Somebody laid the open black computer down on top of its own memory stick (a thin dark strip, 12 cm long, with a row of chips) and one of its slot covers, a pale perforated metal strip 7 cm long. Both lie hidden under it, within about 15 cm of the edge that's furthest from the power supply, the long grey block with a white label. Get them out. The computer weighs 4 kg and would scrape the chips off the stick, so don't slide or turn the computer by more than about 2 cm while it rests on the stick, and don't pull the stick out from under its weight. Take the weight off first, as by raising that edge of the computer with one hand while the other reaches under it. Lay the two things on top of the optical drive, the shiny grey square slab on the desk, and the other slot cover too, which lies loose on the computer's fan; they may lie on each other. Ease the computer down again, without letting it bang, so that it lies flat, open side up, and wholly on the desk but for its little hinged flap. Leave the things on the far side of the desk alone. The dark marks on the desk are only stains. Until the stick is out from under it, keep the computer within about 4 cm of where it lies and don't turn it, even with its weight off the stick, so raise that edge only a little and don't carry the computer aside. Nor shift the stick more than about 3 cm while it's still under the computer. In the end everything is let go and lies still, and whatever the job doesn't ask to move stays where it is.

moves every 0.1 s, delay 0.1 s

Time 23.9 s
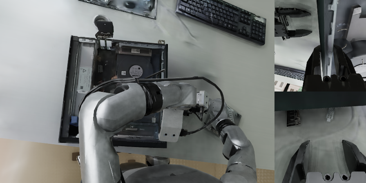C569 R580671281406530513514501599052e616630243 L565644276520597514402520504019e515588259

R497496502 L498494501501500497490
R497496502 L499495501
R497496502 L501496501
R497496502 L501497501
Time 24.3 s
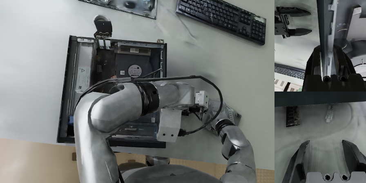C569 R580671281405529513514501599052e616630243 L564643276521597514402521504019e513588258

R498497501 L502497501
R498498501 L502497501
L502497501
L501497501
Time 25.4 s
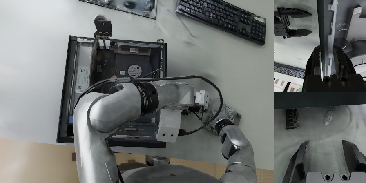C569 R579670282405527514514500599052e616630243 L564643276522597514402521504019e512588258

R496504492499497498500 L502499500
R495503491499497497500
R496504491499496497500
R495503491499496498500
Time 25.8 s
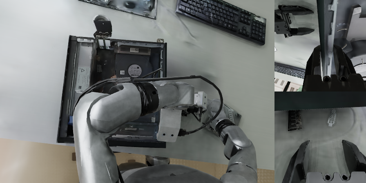C569 R577670280405529511512500599052e617629243 L564643276522597514402521504019e512588258

R495503492499497498500
R495503492499497498500
R495503492499496498500
R495504492499497498500
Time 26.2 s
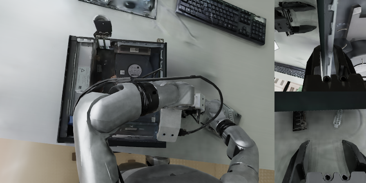C569 R575670278405530508509500600052e618628242 L564643276522597515402521504019e513588258

R496503492499497498500
R496503492499497498500
R496503492500497498500
R496503492500497498500
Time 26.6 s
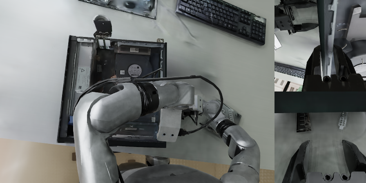C569 R573671276405531505506501600052e619627243 L564643276522597515402521504019e513588258

R496503492500496498500
R495503492499496498500
R496503492499497498500
R496503492499497498500
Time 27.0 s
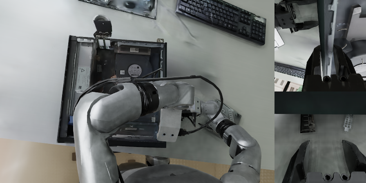C569 R572671274405532502502500600052e619626243 L564643276522597515402521504019e513588258

R496503492500497498500
R496503492500497498500
R496503492499497498500
R496503492499497498500
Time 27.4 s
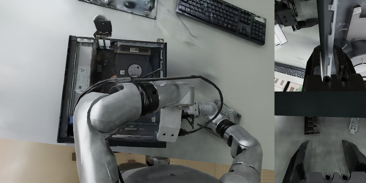C569 R570671272406533499499500600052e619626243 L564643276522597515402521504019e513588258

R496503492499497498500
R496503492500497498500
R496503492500496498500
R496503492499496498500
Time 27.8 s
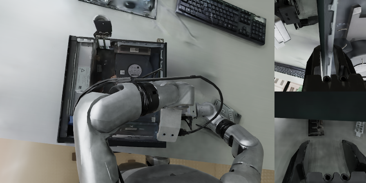C569 R568672270406535496496500600052e620625243 L564643276522597515402521504019e513588258

R496503492499497498500
R495503492499497498500
R495503492500497498500
R496503492500497498500
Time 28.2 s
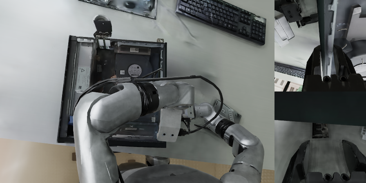C569 R566672268407536493493501600052e620625244 L564643276522597515402521504019e513588258

R496502491500497498500
R496502492499497498500
R495502493499497499500
R494503495
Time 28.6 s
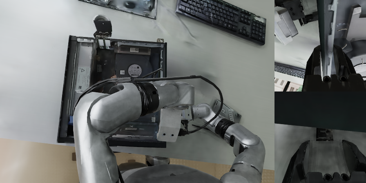C569 R565673266408537490490501599052e620624244 L564643276522597515402521504019e513588258

R492503496
R492502496
R492502496
R492502496
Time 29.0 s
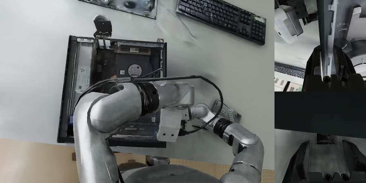C569 R563673266408537490489501599052e619624244 L564643276522597515402521504019e513588258

R491502497
R491502496
R491502496
R492502496
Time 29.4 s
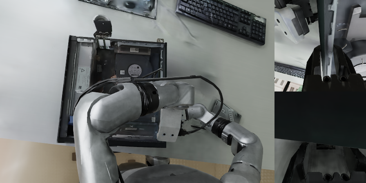C569 R560673265408538490489501599052e618624245 L564643276522597515402521504019e513588258

R492502496
R493502496
R495502497
R497503497
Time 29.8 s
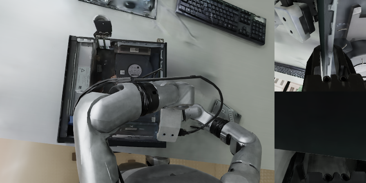C569 R558674265408538490489501599052e618625245 L564643276522597515402521504019e513588258

R498504497
R500505498
R500505498
R500505497
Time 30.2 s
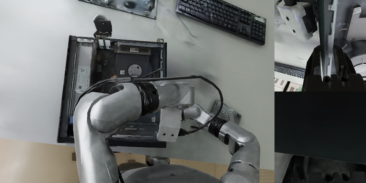C569 R557675265408538490489501599052e617626246 L564643276522597515402521504019e513588258

R500505497
R500500500500500500500
hold
hold
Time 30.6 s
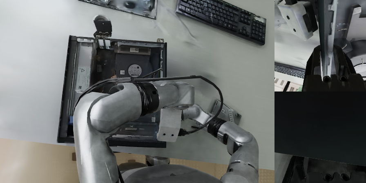C569 R557675265408537489488500599052e616626246 L564643276522597515402521504019e513588258

hold
R500501500500500500494
R500501500500500500494
R500501500500500500488
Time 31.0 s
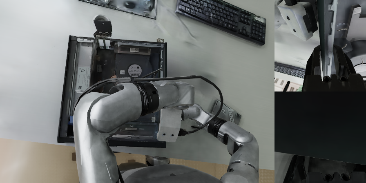C569 R557675265408537489489500599048e617626246 L564643276522597515402521504019e513588258

R500501499500500500488
R500501499500500500488
R500501499500500500488
R500501499500500500488
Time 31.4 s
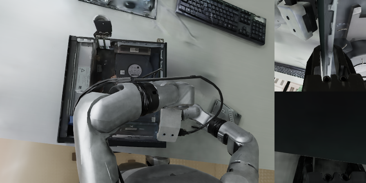C569 R557675265408537489488500599032e617626246 L564643276522597515402521504019e513588258

R500501500500500500488
R500500500500500500494
R500500500500500500494
R500500499500500500494
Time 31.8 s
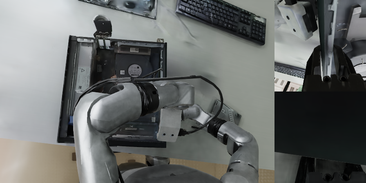C569 R557675265407536489488500599030e617626246 L564643276522597515402521504019e513588258

R501501500500500499504
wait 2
R503497501
R505493501
R518490501
R529488502
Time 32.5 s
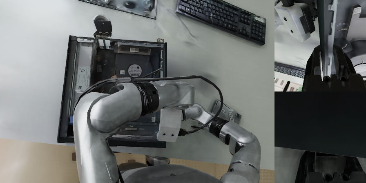C569 R559674265408539490489501599030e618625245 L564643276522597515402521504019e513588258

R524488503
R526488506500501503500
R531488505
R529490506501502502500
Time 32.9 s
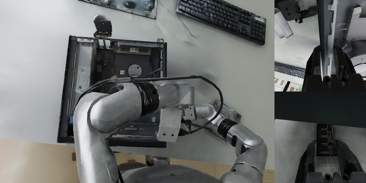C569 R569671265408538488488502599030e621623243 L564643276522597515402521504019e513588258

R528491504502509502500
R530492501502515501500
R533492499502520501500
R530491499502521502500
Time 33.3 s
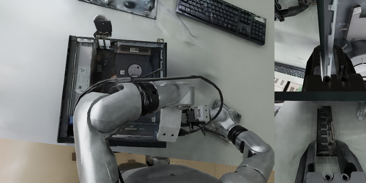C569 R581670265408539500501503600030e626621238 L564643276522597515402521504019e513588258

R530492499502522503500
R531492499503522503500e511494474
R533492500503522502500
R534491501504522501500
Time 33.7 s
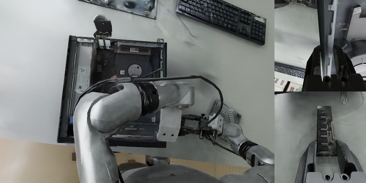C569 R593670263411539524528504596030e630617229 L564643276522597515402521504019e513588258

R534490503504522500500
R535492500503522500500
R535494498502522500500
R535495497503523500500
